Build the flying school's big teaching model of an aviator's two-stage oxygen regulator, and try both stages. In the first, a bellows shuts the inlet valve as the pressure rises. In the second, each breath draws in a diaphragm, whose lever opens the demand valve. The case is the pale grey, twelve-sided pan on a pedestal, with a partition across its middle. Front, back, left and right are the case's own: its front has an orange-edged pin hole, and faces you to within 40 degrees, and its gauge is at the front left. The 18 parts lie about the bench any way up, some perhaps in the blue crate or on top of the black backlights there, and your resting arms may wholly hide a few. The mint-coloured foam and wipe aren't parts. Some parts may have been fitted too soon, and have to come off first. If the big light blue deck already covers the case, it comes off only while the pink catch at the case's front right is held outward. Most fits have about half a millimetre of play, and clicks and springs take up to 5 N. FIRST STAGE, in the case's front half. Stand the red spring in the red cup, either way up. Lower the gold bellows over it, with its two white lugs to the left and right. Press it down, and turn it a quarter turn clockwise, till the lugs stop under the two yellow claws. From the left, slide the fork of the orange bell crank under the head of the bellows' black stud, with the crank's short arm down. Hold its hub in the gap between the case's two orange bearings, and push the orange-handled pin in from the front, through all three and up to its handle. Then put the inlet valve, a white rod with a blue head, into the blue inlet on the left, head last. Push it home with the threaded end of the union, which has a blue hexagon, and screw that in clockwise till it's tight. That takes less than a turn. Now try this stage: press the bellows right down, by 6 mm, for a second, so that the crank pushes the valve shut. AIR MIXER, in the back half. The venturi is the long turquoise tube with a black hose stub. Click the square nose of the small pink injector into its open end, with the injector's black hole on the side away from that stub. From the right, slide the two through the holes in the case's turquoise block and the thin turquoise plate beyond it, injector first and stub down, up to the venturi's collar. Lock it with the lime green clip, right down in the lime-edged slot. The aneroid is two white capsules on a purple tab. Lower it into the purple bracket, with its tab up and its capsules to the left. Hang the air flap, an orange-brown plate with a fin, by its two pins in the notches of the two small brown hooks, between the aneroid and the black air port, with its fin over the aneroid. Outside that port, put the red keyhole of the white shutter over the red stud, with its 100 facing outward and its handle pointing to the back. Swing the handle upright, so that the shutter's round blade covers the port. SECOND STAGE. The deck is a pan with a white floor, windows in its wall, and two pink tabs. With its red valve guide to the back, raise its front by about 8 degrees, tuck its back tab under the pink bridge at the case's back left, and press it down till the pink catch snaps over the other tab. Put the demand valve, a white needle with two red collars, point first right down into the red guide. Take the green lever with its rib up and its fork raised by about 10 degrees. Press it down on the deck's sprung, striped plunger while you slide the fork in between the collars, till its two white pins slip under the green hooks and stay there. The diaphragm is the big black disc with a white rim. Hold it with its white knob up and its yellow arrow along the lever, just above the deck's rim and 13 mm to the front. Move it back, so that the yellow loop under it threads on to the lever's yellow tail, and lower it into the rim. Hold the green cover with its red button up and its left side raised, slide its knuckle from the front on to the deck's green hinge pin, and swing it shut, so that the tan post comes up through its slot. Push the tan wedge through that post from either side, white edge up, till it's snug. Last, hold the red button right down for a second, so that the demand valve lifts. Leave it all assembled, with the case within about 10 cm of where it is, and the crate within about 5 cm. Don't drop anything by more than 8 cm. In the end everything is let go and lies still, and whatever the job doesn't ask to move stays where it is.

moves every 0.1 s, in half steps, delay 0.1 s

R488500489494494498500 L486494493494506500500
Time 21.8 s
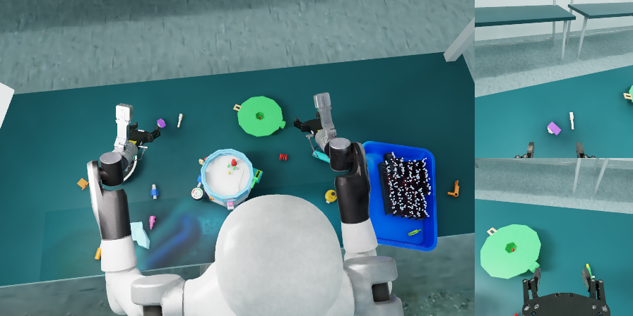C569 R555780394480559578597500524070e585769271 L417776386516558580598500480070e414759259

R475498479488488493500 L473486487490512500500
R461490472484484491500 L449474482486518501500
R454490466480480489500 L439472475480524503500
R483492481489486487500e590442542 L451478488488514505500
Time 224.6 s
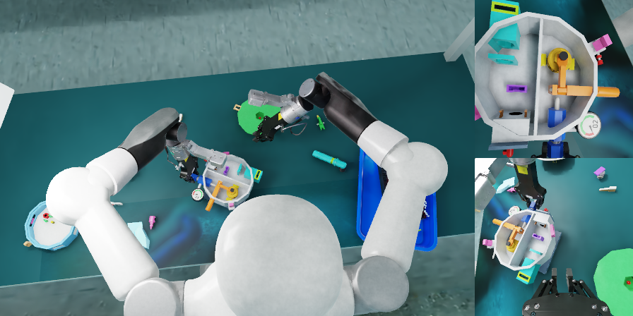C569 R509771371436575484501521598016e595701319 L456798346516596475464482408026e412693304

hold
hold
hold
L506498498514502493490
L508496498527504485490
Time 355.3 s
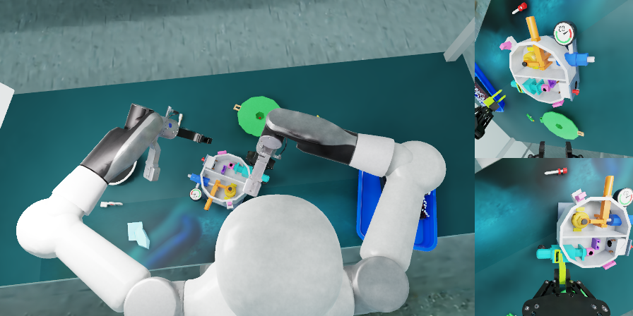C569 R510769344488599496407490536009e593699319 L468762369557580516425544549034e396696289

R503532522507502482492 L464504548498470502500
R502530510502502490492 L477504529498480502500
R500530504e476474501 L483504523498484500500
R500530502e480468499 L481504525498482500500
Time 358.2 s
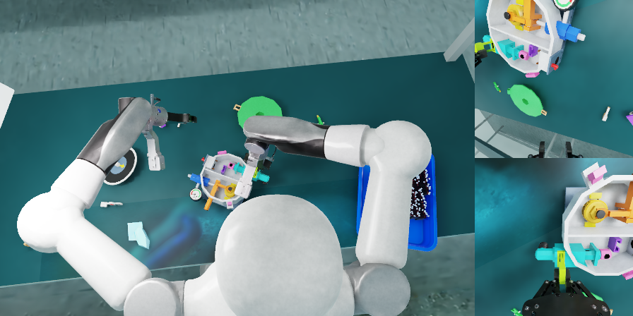C569 R510782348499600500407499537009e576681321 L455763385547582532412544516034e399693292

R500514498
R502512498
R500514500
R500516500e490498502
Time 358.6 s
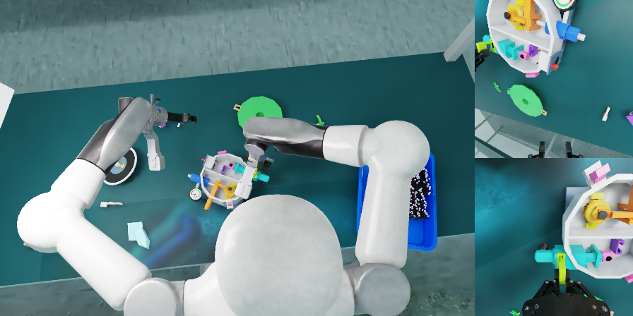C569 R510784348499600501407499537009e575681321 L455763385547582532412544516034e399693292

R500514498e492496500
R502510498
R500514500
R500512498
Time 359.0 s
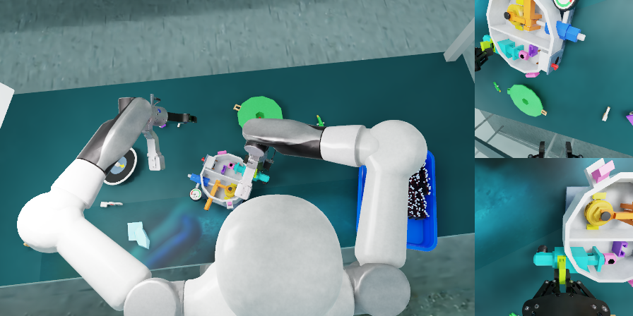C569 R510787348500600501407499537009e574681321 L455763385547582532412544516034e399693292

R500510498
R500510500
R500512498
R500512498
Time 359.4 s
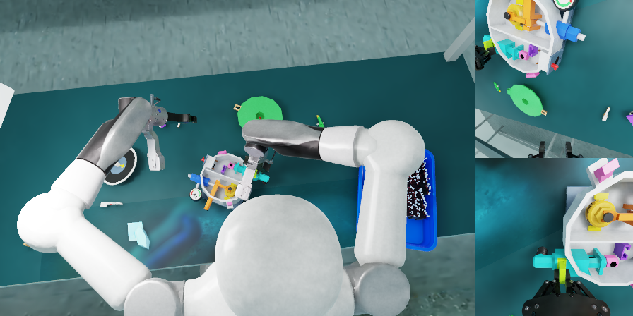C569 R510789348500600501407499537009e573682321 L455763385547582532412544516034e399693292

R500508498
R500506498
R500500500
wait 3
R500500500500500500514
R500500500500500500510
R500500500500500500507
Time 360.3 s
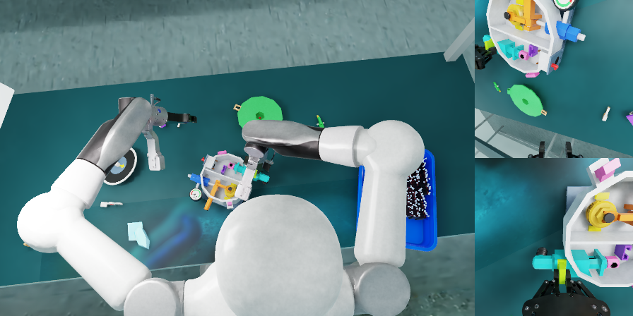C569 R510789348500600500407499537014e573682321 L455763385547582532412544516034e399693292

hold
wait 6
R500484500 L490508506502492504500
R500468500 L482518509502486510500
R500454502 L471528511499480514500
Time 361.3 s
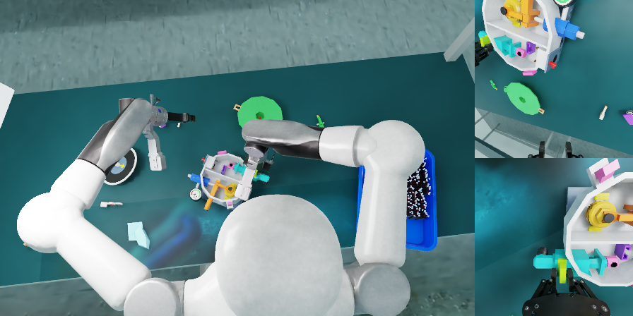C569 R510787348500600500407500537018e574682321 L454765386543583535410542513034e399693292

R500448502 L467532516499474514500
R498448502 L465536516499472516500
R498452502 L463540516499470518500
R500472502 L465540516499470518500
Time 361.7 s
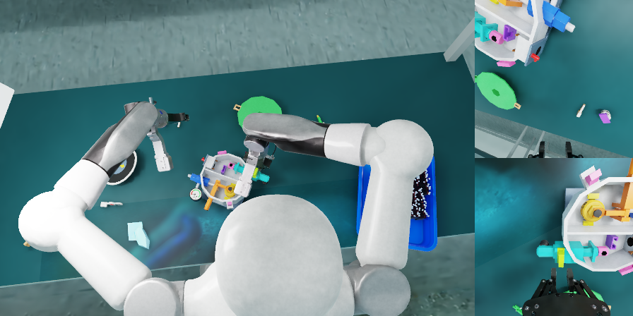C569 R510778348500600500407500537018e575677319 L446772390525587542405531493034e399694293

R500490502e492478492 L465542516497472518500
Re490480494 L465542516497472518500
R504498502 L463540518499470518500
L463540518499470516500
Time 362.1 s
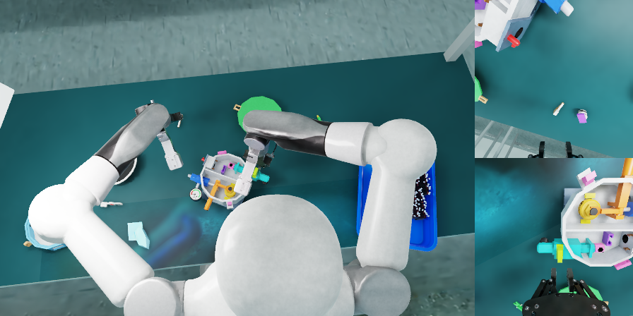C569 R510775348499600500407499537018e575674318 L437780394503589545406518471034e403696297

L463542518499470516500
L461544518499470518500
L463544518499470518500
L471544517499478514500
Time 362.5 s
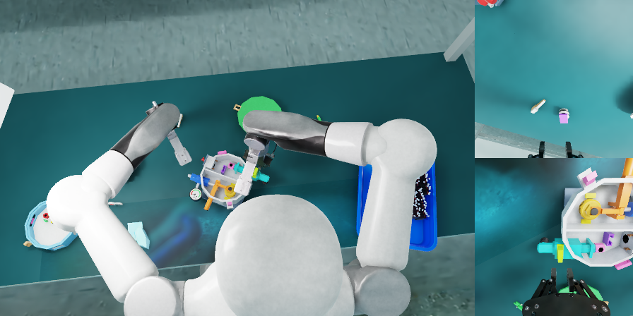C569 R510775348500600500407500537018e575673318 L429788398481588543414506450034e410700303

L481542513500486510500
L484536509500488508500
Re492490496 L488528507500492504500
Re492490496 L494522506
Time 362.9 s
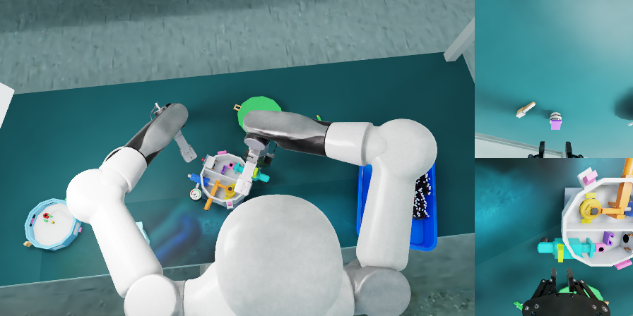C569 R510775348499600500407499537018e574673318 L424796400471587540420500440034e417705307

L496518504
L498516504
L498516504
L498514504
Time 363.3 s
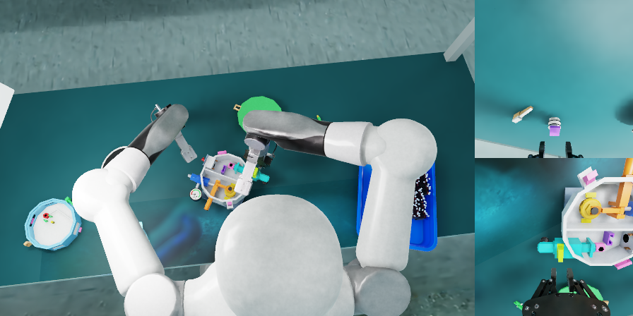C569 R510775348500600501407499537018e574672318 L423799401470587540420500439034e419708308

L498514504
L498512504
L500508502
hold
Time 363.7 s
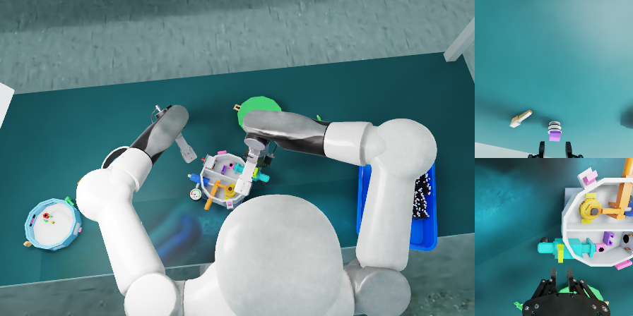C569 R510775348500600500407500537018e574672318 L423802402470587540420500439034e421710309

hold
hold
L496510506500502502500
L494520508500504502500
L496516504
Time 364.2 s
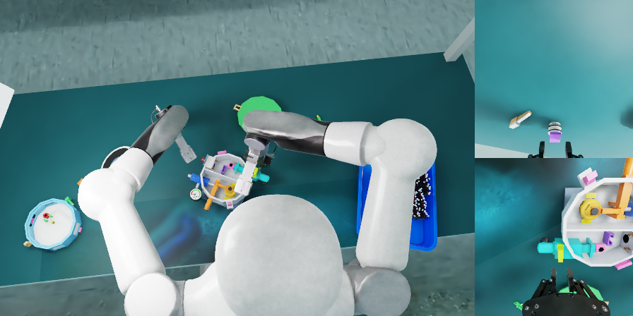C569 R510775348500600500407499537018e574672317 L422803403470587540420500440034e422711309

L494514504
L496512508502502500500
L496514506
L496508504
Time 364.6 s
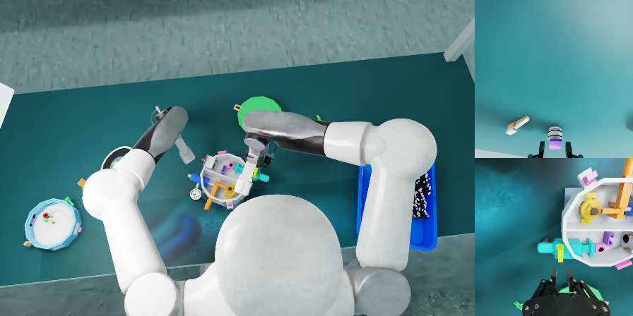C569 R510775348500600500407499537018e574672317 L421806404470586541419500441034e423713309

L498508504
L498512506
L496514506
L498510502
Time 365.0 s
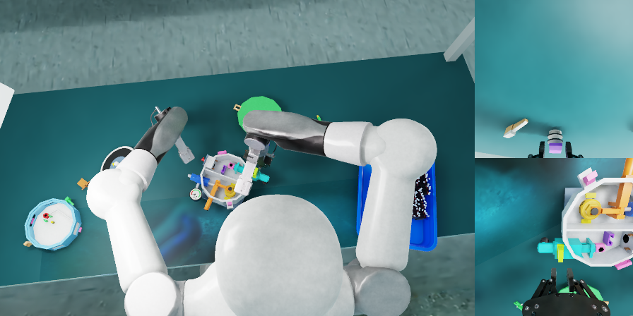C569 R510775348500600500407499537018e574672317 L421808405470586541419500442034e425714310

L500504500500500500466
L500500500500500500466
L500498502500500500479
L500498502500500500482
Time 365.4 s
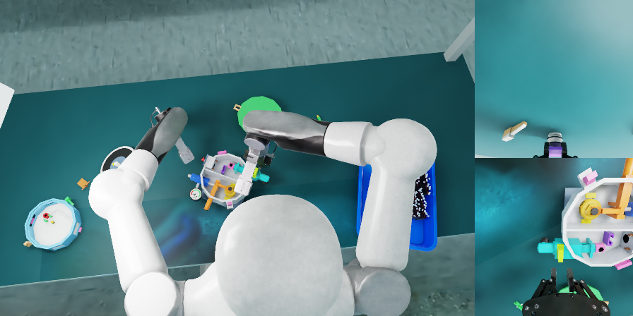C569 R510775348500600500407499537018e574672317 L421809405470586541419500442019e426715310

L500500500500500500482
L500500500500500500482
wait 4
L500476500
L500452500
L500434496500494492490
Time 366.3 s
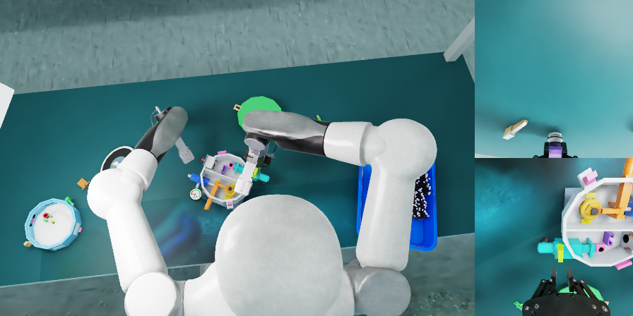C569 R510775348500600500407499537018e574672317 L421807404470586540419499442019e424713309

L503432486501488484490
L503450478501482478490
L505468472499478472490
L506476466499476470490
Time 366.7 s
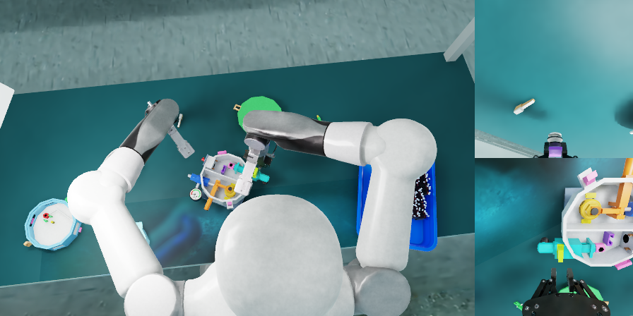C569 R510775348500600500407499537018e574672317 L422796401478590537425509434019e416707306

L504474466499476470490
L506478462497476470490
L508478460499476470490
L510482452499476470490
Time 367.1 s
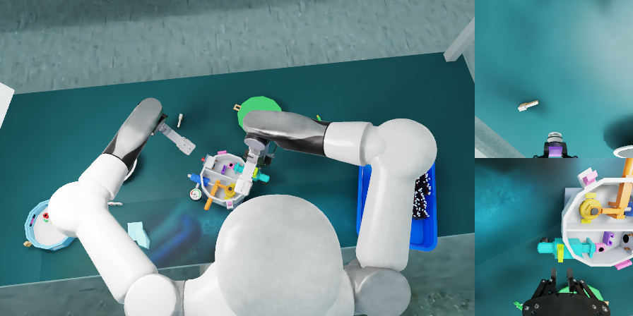C569 R510775348500600500407499537018e574672317 L423792394490594534440521423020e408705301

L509484444499476470490
L509488436497476470490
L511490432497476470490
L513492431499478470490e451514428
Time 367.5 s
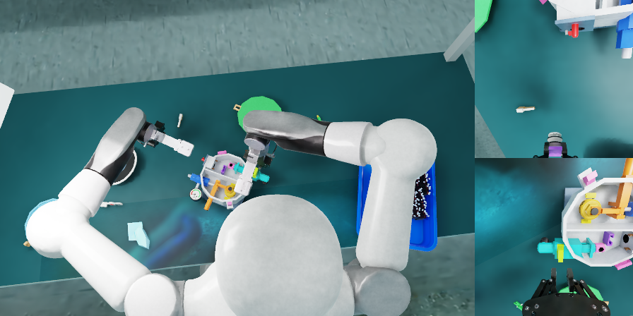C569 R510775348500600500407499537018e574672317 L427789381507594532463533413020e396705289

L513496429499478472490e456514424
L506500450499484482490
L508498450499488482490
L515496439499484476490
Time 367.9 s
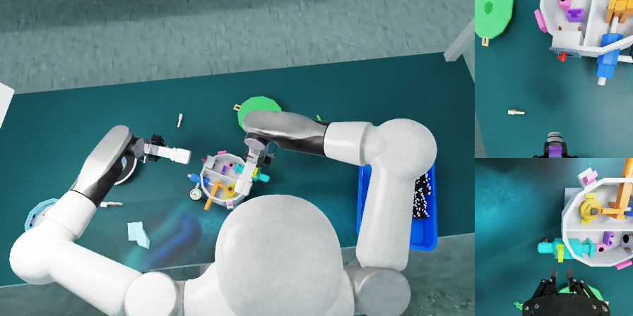C569 R510775348500600500407499537018e574672317 L429788369519592534482537409020e388706276

L505500444499484482490
L507500444499484482490
L513498435499482478490
L507502442499486482490
